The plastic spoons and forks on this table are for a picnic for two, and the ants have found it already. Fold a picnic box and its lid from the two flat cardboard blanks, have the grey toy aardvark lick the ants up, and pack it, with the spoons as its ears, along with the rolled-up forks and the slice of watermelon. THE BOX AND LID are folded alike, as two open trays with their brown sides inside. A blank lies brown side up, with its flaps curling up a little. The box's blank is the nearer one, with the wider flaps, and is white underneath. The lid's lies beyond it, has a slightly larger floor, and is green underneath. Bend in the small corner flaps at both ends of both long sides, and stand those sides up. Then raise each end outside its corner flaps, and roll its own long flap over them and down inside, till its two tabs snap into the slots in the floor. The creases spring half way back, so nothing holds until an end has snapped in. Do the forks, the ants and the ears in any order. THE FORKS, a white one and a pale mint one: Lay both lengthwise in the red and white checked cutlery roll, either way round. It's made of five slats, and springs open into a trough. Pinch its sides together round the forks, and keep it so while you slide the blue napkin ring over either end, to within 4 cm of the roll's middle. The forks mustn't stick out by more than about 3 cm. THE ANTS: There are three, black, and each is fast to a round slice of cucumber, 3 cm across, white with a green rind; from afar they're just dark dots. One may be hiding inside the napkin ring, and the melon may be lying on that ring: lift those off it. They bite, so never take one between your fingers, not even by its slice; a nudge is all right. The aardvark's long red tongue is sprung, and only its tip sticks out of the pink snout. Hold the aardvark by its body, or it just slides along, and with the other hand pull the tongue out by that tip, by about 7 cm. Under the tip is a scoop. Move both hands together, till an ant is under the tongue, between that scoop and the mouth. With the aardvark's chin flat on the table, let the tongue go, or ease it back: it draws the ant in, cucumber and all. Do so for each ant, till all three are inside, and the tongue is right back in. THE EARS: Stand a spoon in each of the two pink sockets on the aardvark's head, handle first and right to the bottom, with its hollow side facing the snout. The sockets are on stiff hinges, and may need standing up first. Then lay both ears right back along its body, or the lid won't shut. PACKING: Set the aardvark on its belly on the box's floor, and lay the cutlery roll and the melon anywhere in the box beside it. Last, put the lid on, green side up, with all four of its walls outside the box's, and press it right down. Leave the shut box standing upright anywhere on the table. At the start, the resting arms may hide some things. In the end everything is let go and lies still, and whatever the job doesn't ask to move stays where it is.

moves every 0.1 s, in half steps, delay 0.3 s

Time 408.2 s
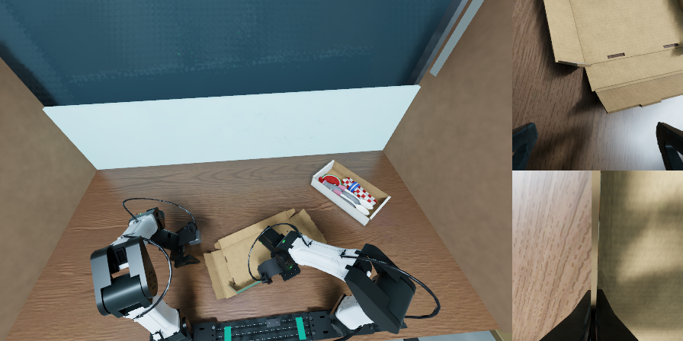C551 R520718302500600505457496590002 L440707316563578502517489402092

R487490509 L502508496496502494500
R487490509 L500508496496502494500
R487490509 L500510496496500494500
R487490509 L500510496496500494500
R487490509 L500510496494500495500
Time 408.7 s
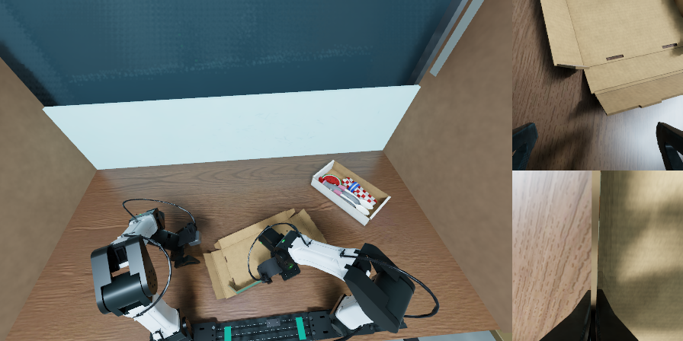C551 R520718302500600504457496590002 L441707316564577502515490402092

R487490509 L500510496496500496500
R488490510 L500510496496500496500
R488490510 L500510496494500495500
R487490509 L500510496494500495500
R487490509 L500510496496500496500
R487490509 L500508496496500496500
R488490510 L500508496496500496500
R488490510 L500510496496500496500
R487490509 L500508496496500496500
R487490509 L500508496496500496500
R487490509 L500510496496500496500
R487490509 L500508496496500496500
R487490509 L500508496496500496500
R488490510 L500510496496500496500
R488490510 L500510496496500496500
R488490510 L500508496496500496500
R487490509 L500510496496500496500
R487490509 L500508496496500496500
R487490509 L503538495493500496500
R488490510 L507568495488502496500
R488490510 L511582492487502498500
R487490509 L513580487487502498500
R487490509 L521546506491506505500
R487490509 L528520525491512509500
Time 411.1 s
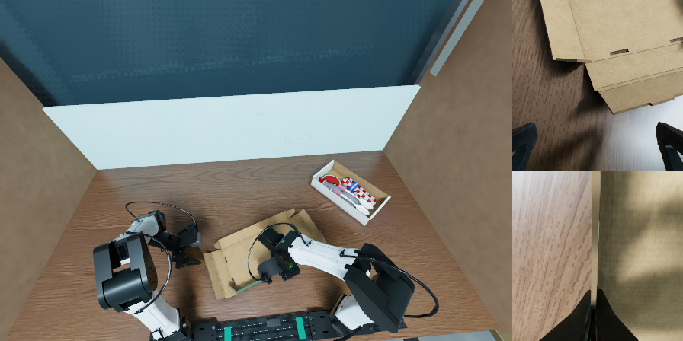C551 R520718302500600504457496590002 L441712316564577502515490402092

R487490509 L535506533490518511500
R487490509 L531504545493518514500
R488490510 L533506537489524513500
R488490510 L535506533486528511500
R488490510 L536506536484532510500
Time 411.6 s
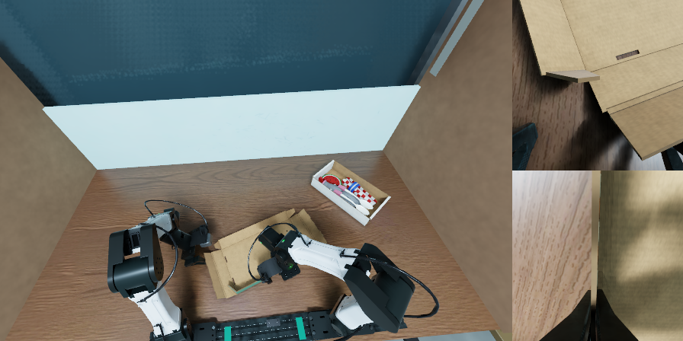C551 R520718302500600504457496590002 L448718320559580493505488401092

R487490509 L535506537488536510500
R487490509 L527508531495526506500
R487490509 L518508522499516502500
R487490509505498503499 L513502495500510500500
R488490510505498503499 L518498473502510501500
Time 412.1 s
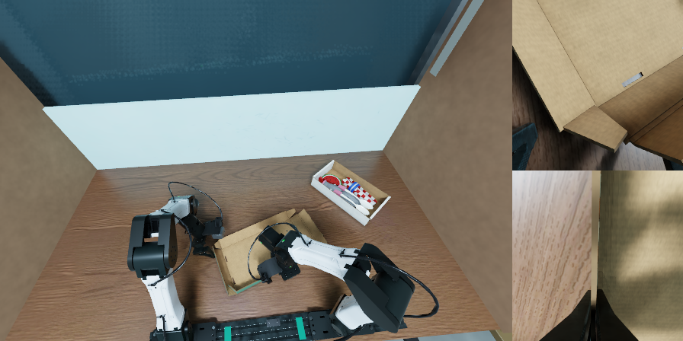C551 R520718302500600504458497591002 L456717324550582473486477404092

R488490510 L522496460502514501493
R489490508 L523492453502514501493
R488490510 L520490461507510499493
R488490510 L523492453506508496500
R487490513505500503499 L527490451506506496495
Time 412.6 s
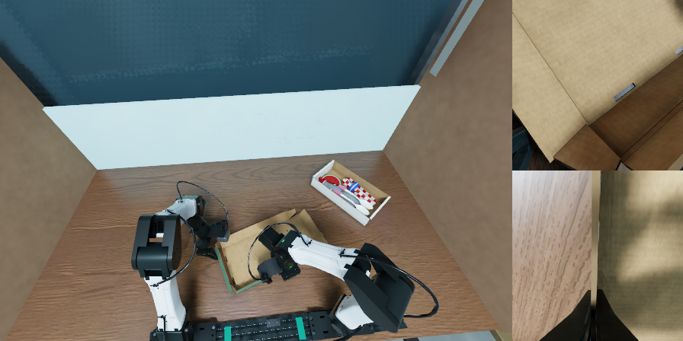C551 R520718302500600503458497591002 L459717321547584472481478404088

R487490513507500504499 L531490451505504494500
R486490515507500504499 L530490457498492495492
R486490515507500504499 L531488464489480495493
R484490514507502504499 L531488482475470501491
R484490514507502504499 L533490492463466506494
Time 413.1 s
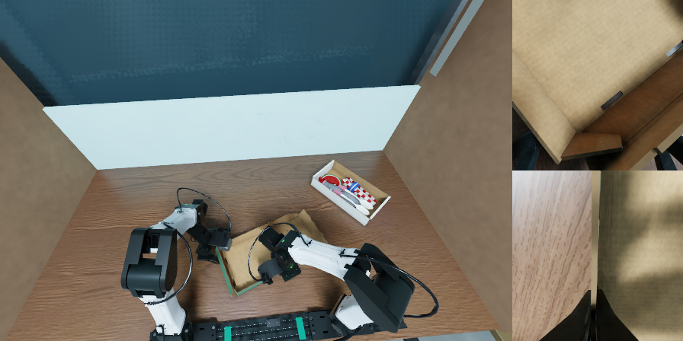C551 R521718301501600502456498590002 L461715315544588481478490403078

R483490516507502504499 L531492495462470510495
R485490517509504504499 L530496499465474512500
R485490517507504504499 L527498500468478511500
R485490517507504504499 L527498500469480509500
R483490516507504504499 L530492508479472516500
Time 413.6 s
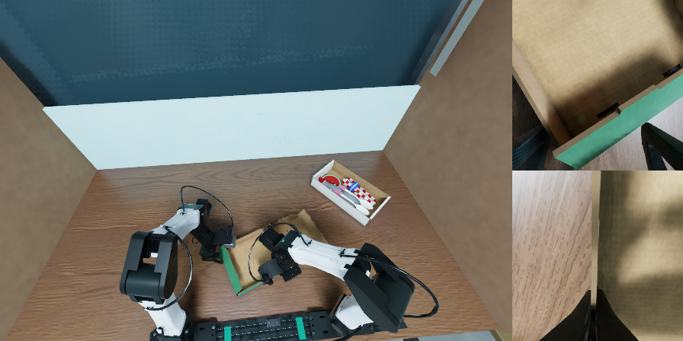C551 R521718301501600502456499590002 L463713314541589478495478402068

R483490516507502504499 L533486519488464521500
R483490516509504504499 L531490513494466517500
R483490516509504504499 L525496508499472511500
R485490517507504504499 L518500500501480507500
R485490517507504504499 L512506495500486504500
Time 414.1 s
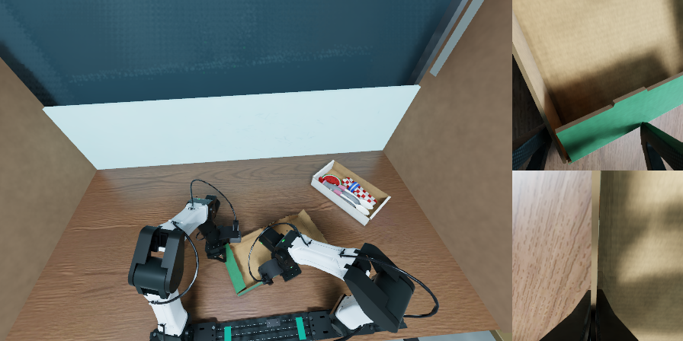C551 R521718301501600502456499590002 L465712315530592473514468406068

R485490517509504504499 L505510494503486508506
R483490516509502504499 L503514499505486512506
R483490516507502504499 L501514498503490513500
R485490517507504504499 L496516496499492511500
R485490517507504504499 L493516496498496508500
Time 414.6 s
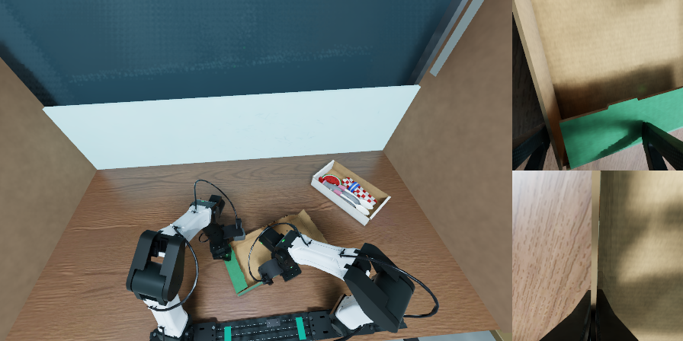C551 R521718301501600502456499590002 L468712316528594481527474407073

R483490516507502504499 L493514496496498507500
R483490516509502504499 L493514496496500507500
R483490516509502504499 L493514496496500507500
R485490517507504504499 L493514496497500505500
R485490517507504504499 L492514498497500505500
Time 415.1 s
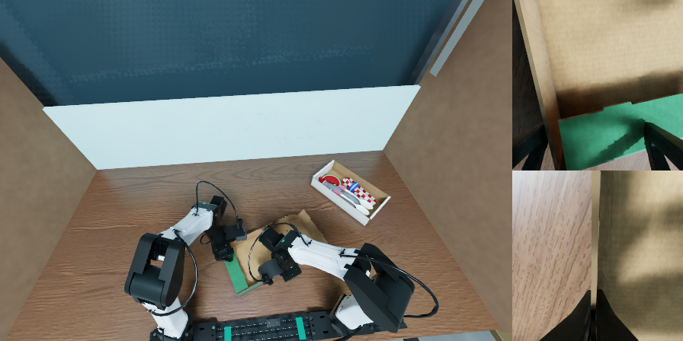C551 R521718301501600502456499590002 L469712316527595483531475408073

R483490516509504504499 L490514497497502505500
R483490516509502504499 L493512496497502505500
R485490517507504504499 L493514496497502505500
R485490517507504504499 L492514498497502505500
R483490516509504504499 L493514496497502505500
R483490516509502504499 L491514496497502505500
R485490517507504504499 L490514497497502505500
R485490517507504504499 L492512498497502505500
R483490516507504504499 L491514496497502505500
R483490516509502504499 L492514498497502505500
R483490516509504504499 L490512497497502505500
R485490517507504504499 L491514496497502505500
R485490517507504504499 L492514498497502505500
R483490516507504504499 L492512498497502505500
R483490516509502504499 L493512496497502505500
R483490516509504504499 L492512498497502505500
R485490517507504504499 L492514498497502505500
R485490517507504504499 L490514497497502505500
R483490516509504504499 L492514498497502505500
R483490516509502504499 L480518495496490513519
R485490517507504504499 L470522492494480521519
R485490517507504504499 L465522489492476521510
R485490517507504504499 L464520491494476517500
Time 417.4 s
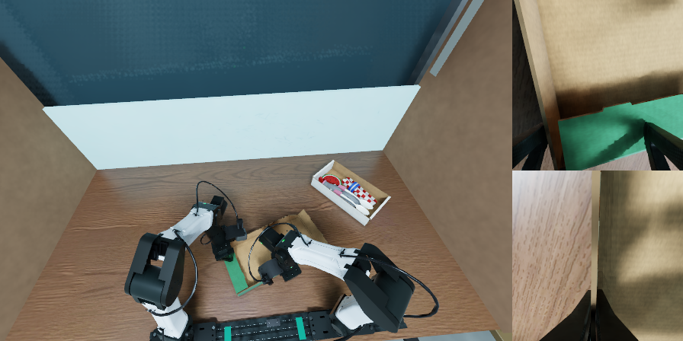C551 R521718301501600502456499590002 L469712316527595484532475409082

R483490516509502504499 L465518489494470517500
R483490516509502504499 L464516487492462521500
R483490516507502504499 L462514486489454522500
R485490517507504504499 L462514486489450522500
R485490517509504504499 L462514486489448522500
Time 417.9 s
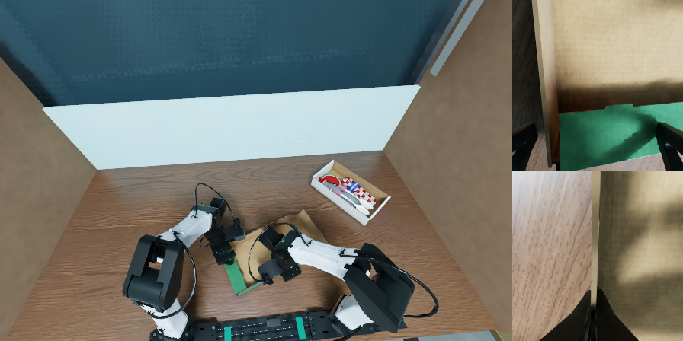C551 R521718301501600502456499590002 L467713315524596485545475415092

R483490516509504504499 L462512486488448523500
R483490516507502504499 L464512487492452521500
R485490517507504504499 L466512488494456517500
R485490517509504504499 L468510488496460513500
R483490516509504504499 L468512488496462513500
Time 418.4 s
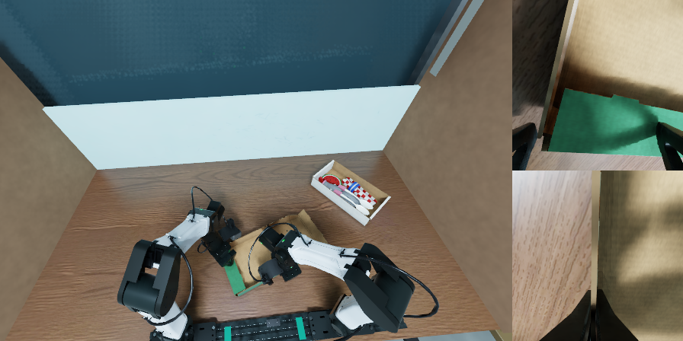C551 R521718301501600502456499590002 L464714312521597486569475433092

R483490516507502504499 L475510488496466512490
R485490517507504504499 L483510485495468511490
R485490517509504504499 L487510485496466509487
R483490516509502504499 L487510485496466509492
R483490516507502504499 L487512485495462506487
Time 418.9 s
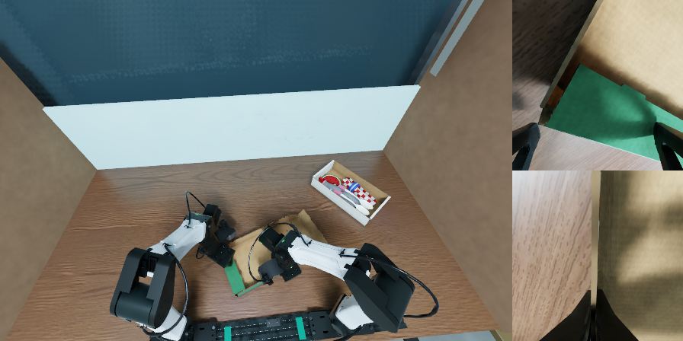C551 R521718301501600502456499590002 L463713310522597490584476452083

R485490517507504504499 L487512485492462503490
R485490517509504504499 L490512484491458500486
R483490516509502504499 L493514483490456497490
R483490516507502504499 L494514481490454497488
R485490517507504504499 L493514483490452497492
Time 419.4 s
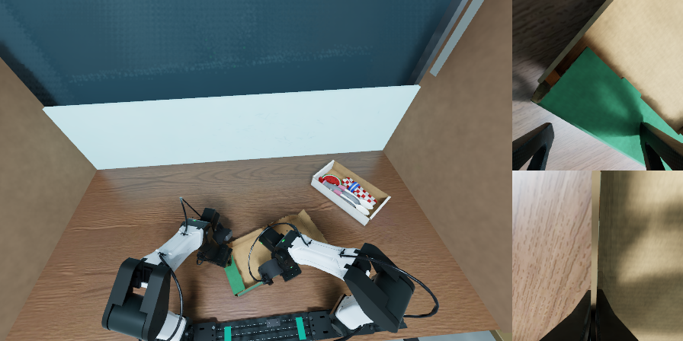C551 R521718301501600502456499590002 L464713307527596494592473471062

R485490517509504504499 L495514482489448495489
R483490516509502504499 L495514482490444493492
R483490516507502504499 L495514482489448495493
R485490517507504504499 L495514482487454498500
R485490517507504504499 L495514482487454498495
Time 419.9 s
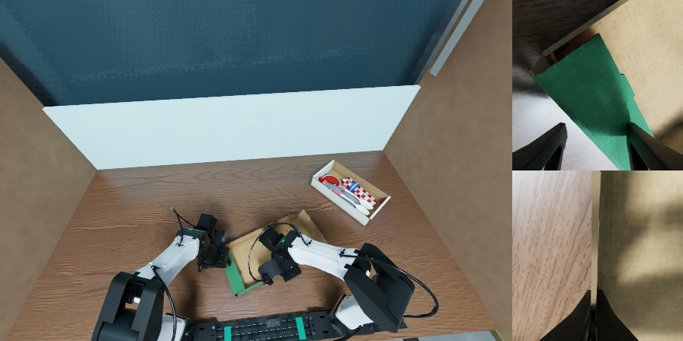C551 R521718301501600502456499590002 L465713306533594502594467494045

R483490516509502504499 L494514486489454499500
R483490516509502504499 L495514487490450502495
R485490517507504504499 L495516487489448504500
R485490517507504504499 L492516489491460505500
R483490516509502504499 L487516491490474506500
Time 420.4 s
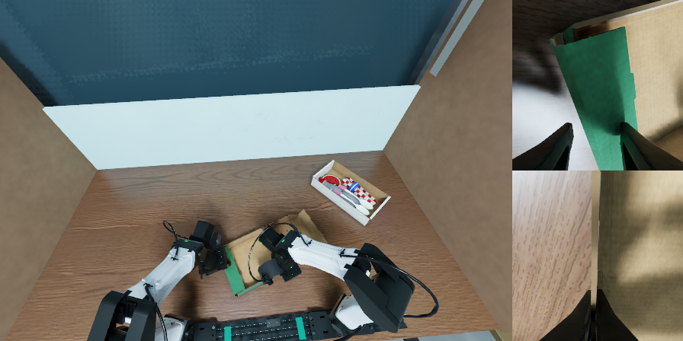C551 R521718301501600502456499590002 L466713304538592511590461521036

R483490516509502504499 L487514496492486507500
R485490517507504504499 L487510500496492509500
R485490517507504504499 L485510499496494509500
R483490516509502504499 L485510499497496510500
R483490516509502504499 L487510500497496510500
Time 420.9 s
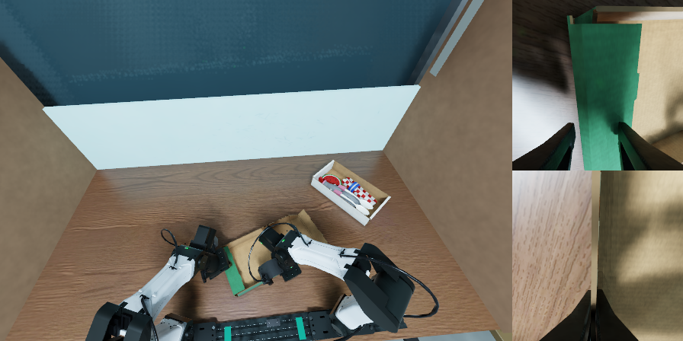C551 R521718301501600502456499590002 L468713303538591516583459537034

R485490517507504504499 L485510499497496510500
R485490517507504504499 L485510499497496510500
R483490516509502504499 L485510499497498510500
R483490516509502504499 L485510499497498510500
R485490517507504504499 L485510499497498510500
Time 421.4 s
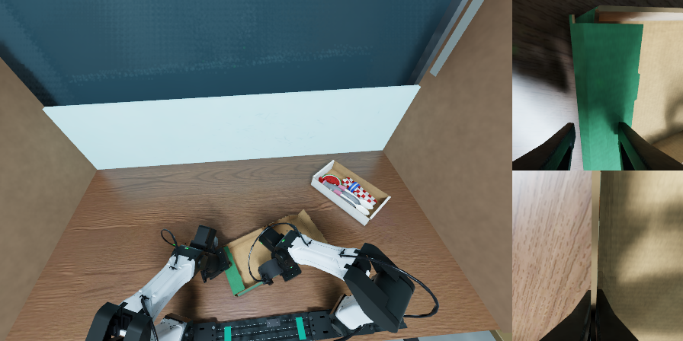C551 R521718301501600502456499590002 L468713303538591516583459538034

R485490517507504504499 L485510499497498510500
R483490516509502504499 L487510500497498510500
R483490516509502504499 L485510499497498510500
R485490517507504504499 L487510500497498510500
R485490517507504504499 L487510500497498510500
R483490516509502504499 L487510500497498510500
R483490516507502504499 L487510500498498508500
R485490517507504504499 L487510500498498508500
R485490517509504504499 L487510500498498508500
R483490516507502504499 L487510500498498508500
R483490516507502504499 L487510500498498508500
R483490516507504504499 L487510500496498507500
R485490517507504504499 L487508500496498507500
R485490517509504504499 L491506500499498506500
R483490516509502504499 L492504503
R483490516507502504499 L492504503
R485490517507504504499 L494512504492498516500
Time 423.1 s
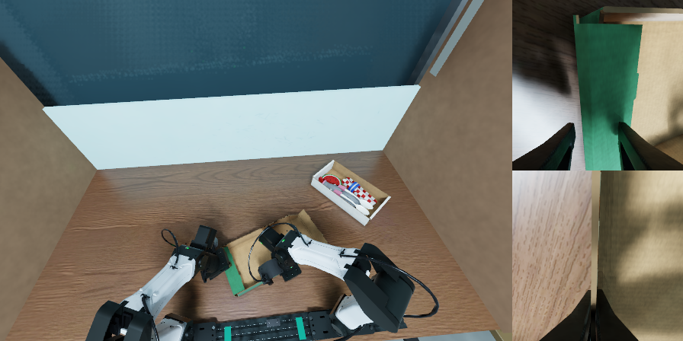C551 R521718301501600502456499590002 L467713303536592515583461539034

R485490517507504504499 L496518507486498529500
R483490516509502504499 L497520514482498540493
R483490516509502504499 L496520512482496545493
R485490517507504504499 L490522506482494549493
R485490517507504504499 L488522507484494550500
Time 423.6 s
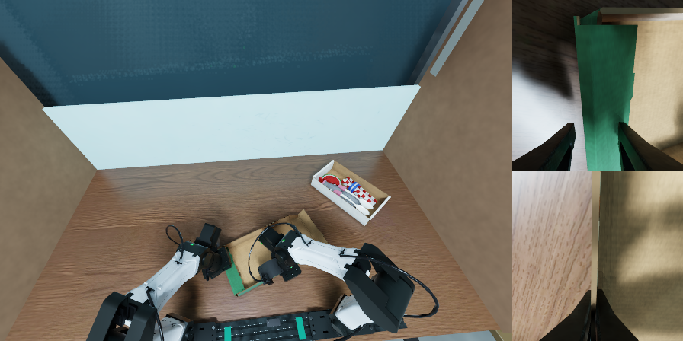C551 R521718301501600502456499590002 L468715304529595510587469539032

R480488522506504505499 L487522503489494535500
R479486525506504505499 L487522498496494518500
R476486526506504505499 L488512496498494508500
R478486527504504504499 L491510496497496505500
R479486525503504504499 L492510494
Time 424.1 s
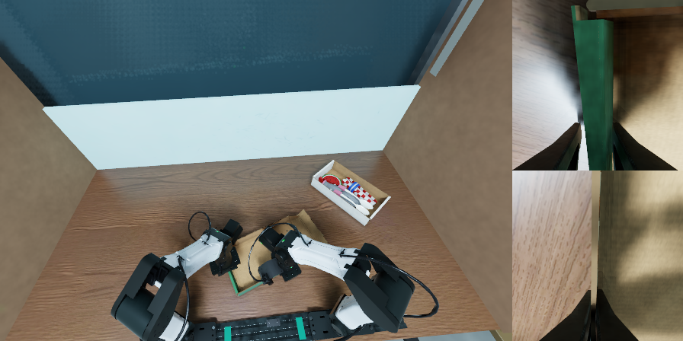C551 R521718301501600502456499590002 L468721303500600497592501540024

R479486525 L493508492496498503494
R480486523506502505499 L493508492496498503494
R482486522507502504499 L491508491496498503489
R485488522507502504499 L491508491496498503491
R487490518507502504499 L488508488496498504485
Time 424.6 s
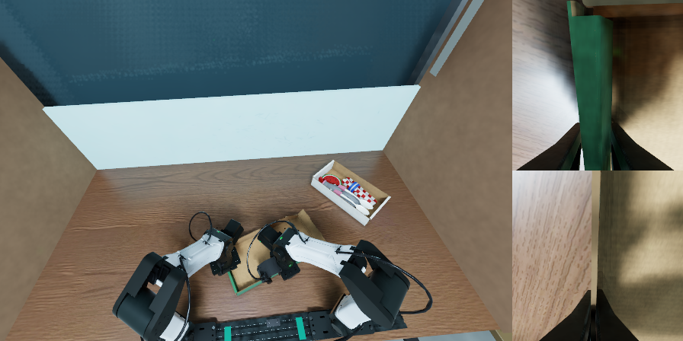C551 R520718301502600499456502590002 L468721304500600498591501541019

R489490517507502504499 L490508488496498504487
R490492515506502501499 L495508488495500502494
R491492513506500501499 L495508488495502502494
R491492513506500501499 L495508488495502502494
R491492513506500501499 L495508488
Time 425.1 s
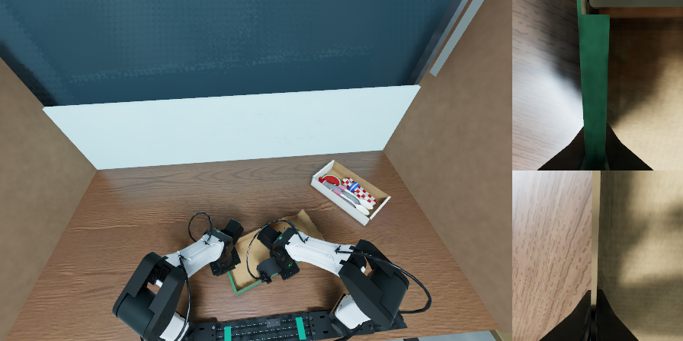C551 R520718301501600499456502590002 L467721304499600499590501543008

R491492513506500501499 L495504491497502501494
R491492513506500501499 L498498495498502499494
R491492513506500501499 L499494497501502498494
R491492513506502501499 L500490500504502497494
R493492514506502501499 L500490500
R493492514506502501499 L500490500
R493492514506502501499 L502490501
R493492514506502501499 L502490501
R493492514506502501499 L502492501
R493492514506502501499 L502492501
R494492513506502501499 L504492502
R494492513 L504492502
R495492511 L505492503
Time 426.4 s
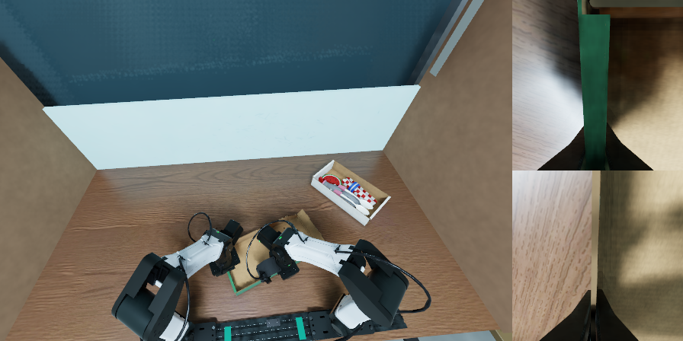C551 R519718301501600499456502590002 L467721304499600499590502543008

R496492512 L505492503
R496492512 L505492503
R495492511 L505492503
R495492511 L505492503
R496492509 L505492503
R497494510 L505494503
R498494508 L506494501
R498494508 L506496501
R498494508 L506496501
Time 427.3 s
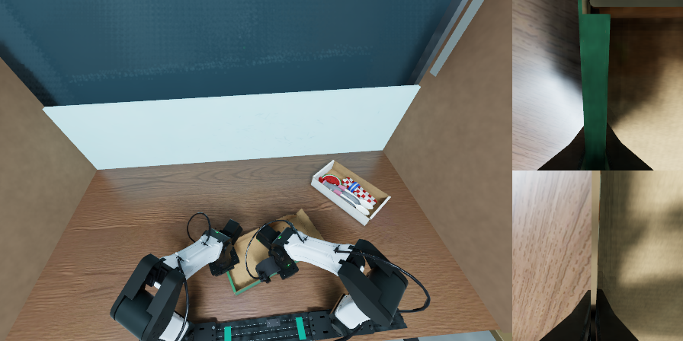C551 R519718301501600499456501590002 L466720304498600500590502544008

R498494508 L506496501
R498494508 L506496501
R498494508 L506496501
R498496508 L506496501
R499496506 L507496499
R499496506 L507498499
R500496504 L507498499
R498490508505502503523 L508498497
R498484513506504505523 L508498497
R498484508506500505515 L507500499
R502488501503496504500 L507500499
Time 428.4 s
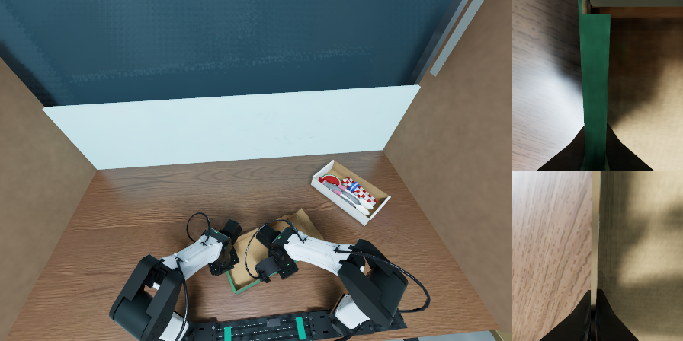C551 R519717302501600500457500590009 L466720304498600501590501543008

R500450504504500506500 L507502499
R498410508505504509500 L507502499
R502406514505518512500 L507502499
R508428515505530513500 L507502499
R527460509497540510500 L509502500
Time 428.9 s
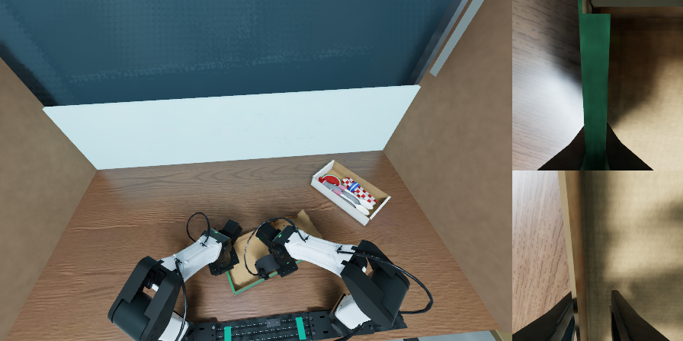C551 R519711304501600502461499592024 L466719304498600501591501542008

R538478503492542507500 L507502499
R544492502491544509500 L506502501
R546502496489544508500 L506502501
R546506492488542510476 L504502502
R546510487487542509476 L504502502
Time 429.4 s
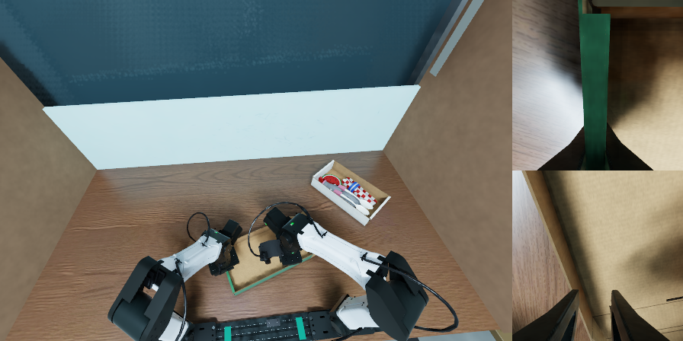C551 R523702310496600507486492599024 L466719304498600501591501541008

R545510486488542510493 L504502502
R542510487490542511500 L504502502
R539510488490542511500 L504502502
R538510492491542513500 L504502502
R537510494491542513500
